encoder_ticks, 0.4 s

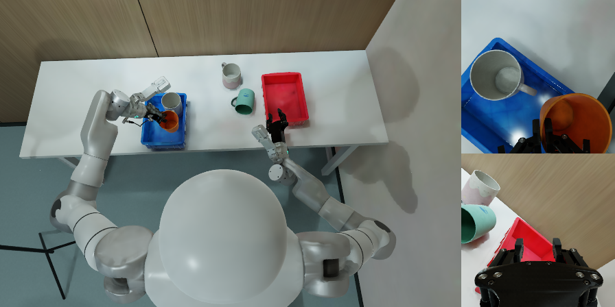R joints 18 44 -53 -103 15 24 -41, 541 -196 169, 99 1 -11, 8 -73 67, 37. L joints -48 42 38 -79 -5 56 -63, 553 239 172, 34 -38 -86, -76 -65 -2, 5. Camera -7 -14 1184, 36 -1 -93, -2 -100 0
2249,2548,1444,874,2216,2322,1584,37,1501,2529,2483,1146,1986,2684,1329,5

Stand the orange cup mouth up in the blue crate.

2249,2548,1444,874,2216,2322,1584,38,1364,2504,2630,1338,1941,2642,1237,0
